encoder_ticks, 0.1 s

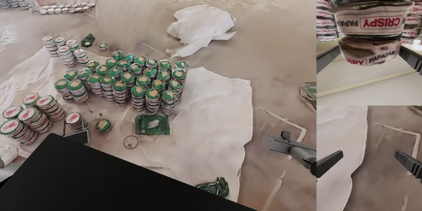R joints 113 -78 -87 -76 16 52 -9, 657 -386 162, 75 1 -67, 2 -100 1, 92. L joints -66 -73 115 -67 -73 -77 -145, 414 643 122, 78 63 7, -63 78 0, 92. Torso joints 16. Base. Head 20 52. Camera 142 23 848, 58 22 -79, 34 -94 -1
3330,1160,1063,1179,2232,2641,1941,92,1294,1213,3356,1282,1223,1170,400,92,16,0,0,2048,2275,2640

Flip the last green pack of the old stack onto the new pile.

3330,1160,1063,1179,2232,2641,1941,92,1348,1204,3364,1215,1237,1146,473,92,16,0,0,2048,2274,2639
